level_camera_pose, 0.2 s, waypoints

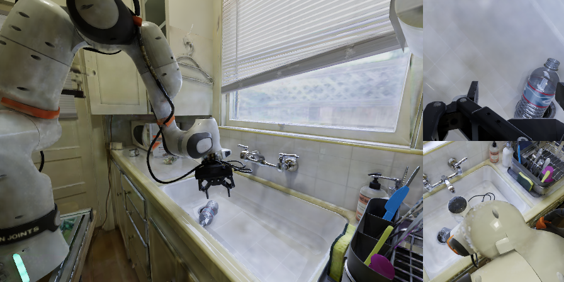R 32 370 665, 17 98 9, -98 16 9, 84. Camera 566, 0 18 98, 100 0 0
R508592416517598509402516509084

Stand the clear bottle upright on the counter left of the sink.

R501605431499596528403492523084
